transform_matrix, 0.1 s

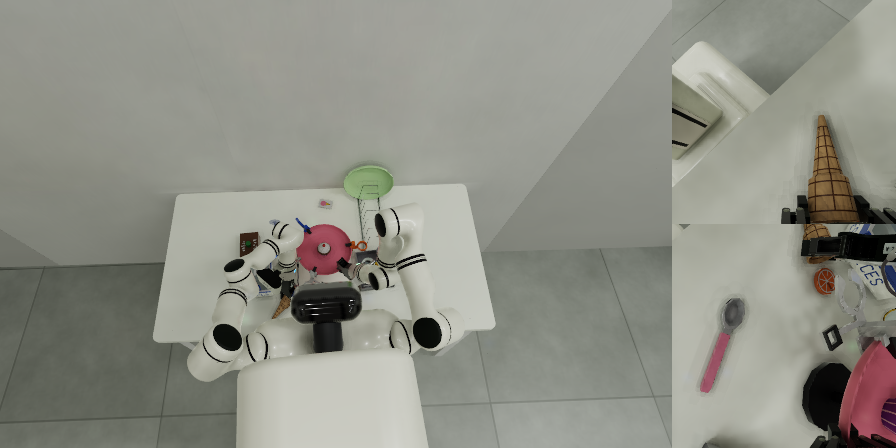R 323 -59 115, 43 32 -84, 67 51 54, 6. L 261 138 28, -32 11 -94, 72 68 -17, 42. Camera -187 -10 1438, 46 -3 -89, -9 -100 -1
right matrix: -0.602 0.671 0.433 0.323 0.798 0.511 0.319 -0.059 -0.007 0.538 -0.843 0.115; gripper: 0.006
left matrix: -0.619 0.715 -0.325 0.261 0.726 0.679 0.109 0.138 0.298 -0.168 -0.940 0.028; gripper: 0.042

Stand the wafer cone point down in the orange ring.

right matrix: -0.601 0.671 0.434 0.323 0.799 0.510 0.317 -0.059 -0.009 0.538 -0.843 0.115; gripper: 0.000
left matrix: -0.618 0.716 -0.324 0.260 0.727 0.678 0.110 0.137 0.299 -0.168 -0.939 0.038; gripper: 0.040
